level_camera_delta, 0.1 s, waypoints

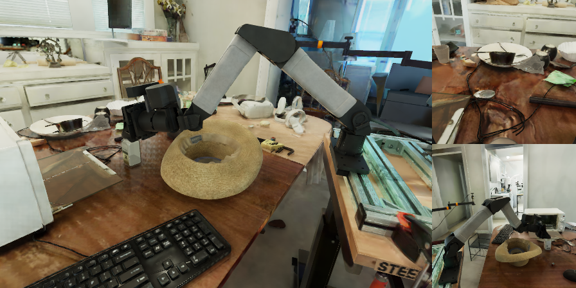R -245 284 671, -82 20 54, 55 -3 84, 40. Camera 389, 2 41 91, 100 -5 0

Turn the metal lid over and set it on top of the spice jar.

R502500500490500492460
